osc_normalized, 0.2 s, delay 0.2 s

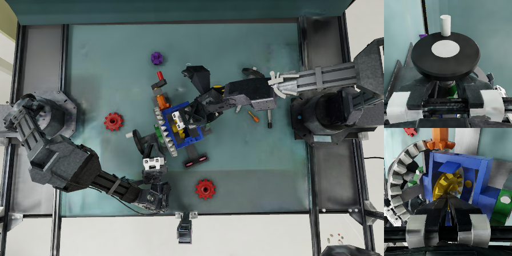R -35 2 117, -17 57 -80, 32 -74 -59, 0. L -73 97 91, 99 9 7, -7 -1 100, 21. Camera -161 -10 797, 16 -2 -99, -2 -100 2

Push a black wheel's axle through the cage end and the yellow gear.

[-0.003, 0.009, -0.001, 0.000, 0.000, 0.000, 1.00, 0.005, 0.001, 0.005, -0.003, 0.017, -0.001, 0.45]
